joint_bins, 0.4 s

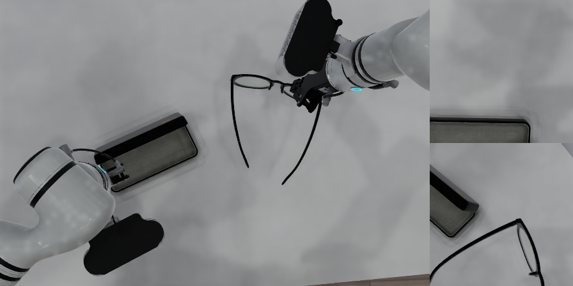R joints 42 95 -99 -79 -127 -85 151, 426 -167 151, 24 25 -94, 83 -55 7, 3. L joints -39 -110 115 95 153 99 -70, 340 154 105, 22 5 -97, -29 96 -1, 19. Camera 150 12 924, 26 -5 -96, -17 -98 0

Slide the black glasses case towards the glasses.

128 127 128 128 128 128 128 0 123 131 137 127 127 126 121 74
